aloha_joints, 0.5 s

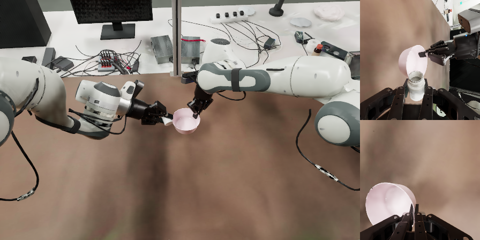R joints 29 50 9 -71 8 121 -2, 593 -54 99, -12 21 -97, 50 -83 -24, 4. L joints -10 30 -22 -112 -80 141 43, 536 70 154, 2 -85 -53, -6 -53 85, 34. Camera -123 69 954, 63 -5 -78, -7 -100 0
[-0.178, 0.517, -0.387, -1.949, -1.398, 2.465, 0.744, 0.38, 0.502, 0.872, 0.153, -1.236, 0.141, 2.109, -0.037, 0.05]

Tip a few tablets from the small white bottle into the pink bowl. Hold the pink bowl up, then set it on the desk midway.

[-0.229, 0.569, -0.387, -1.860, -1.353, 2.494, 0.568, 0.00, 0.509, 0.902, 0.150, -1.183, 0.138, 2.081, -0.023, 0.00]
